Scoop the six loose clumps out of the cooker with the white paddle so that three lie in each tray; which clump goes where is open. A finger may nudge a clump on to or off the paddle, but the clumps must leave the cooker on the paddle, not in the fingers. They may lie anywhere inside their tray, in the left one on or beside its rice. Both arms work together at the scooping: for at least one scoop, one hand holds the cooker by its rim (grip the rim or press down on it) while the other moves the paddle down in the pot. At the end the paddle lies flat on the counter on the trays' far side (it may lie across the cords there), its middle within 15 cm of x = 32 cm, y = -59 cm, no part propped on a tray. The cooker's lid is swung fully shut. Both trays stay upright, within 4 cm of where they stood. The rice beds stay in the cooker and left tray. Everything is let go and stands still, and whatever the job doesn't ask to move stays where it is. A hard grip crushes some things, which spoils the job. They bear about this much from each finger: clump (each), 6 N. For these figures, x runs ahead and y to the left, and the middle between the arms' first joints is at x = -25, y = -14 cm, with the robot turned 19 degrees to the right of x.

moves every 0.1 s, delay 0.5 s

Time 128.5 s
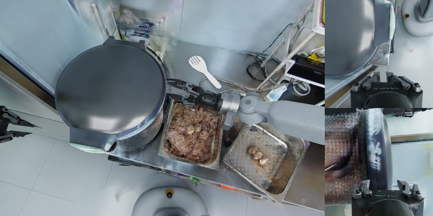C566 R503640331405501530501400508069e633587260 L404624288509598520485521403016e421521191

hold
hold
hold
hold
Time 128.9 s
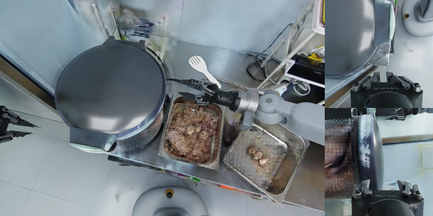C566 R513632329405501531502400508069e639584251 L404624288509598520485521403016e421521191

hold
hold
hold
hold
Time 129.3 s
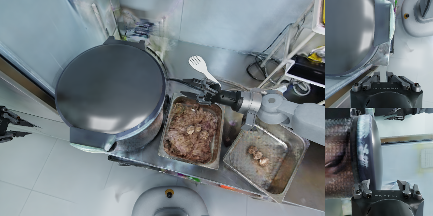C566 R513632329405501531502400508069e639584249 L404624288509598520485521403016e421521191

hold
hold
hold
hold
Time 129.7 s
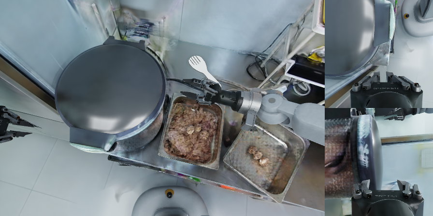C566 R513632329405501531501400508069e639584249 L404624288509598520485521403016e421521191

hold
hold
hold
hold
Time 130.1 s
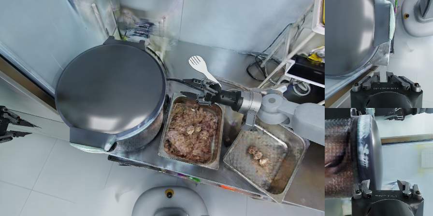C566 R513632329405501531501400508069e639584249 L404624288509598520485521403016e421521191

done
